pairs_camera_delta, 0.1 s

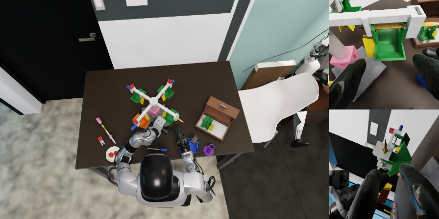R 72 105 1100, -33 -92 20, 36 8 93, 29. L 1 74 1107, 49 -39 78, 82 52 -26, 70. Camera 1198, 1 -45 -89

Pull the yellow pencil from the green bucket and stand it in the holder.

R: position x=+16 y=-9 z=-9 rotation rx=-2.3 ry=-6.8 rz=+13.6 grip=+1 | L: position x=+1 y=+0 z=-1 rotation rx=-0.2 ry=+0.2 rz=+0.1 grip=+1
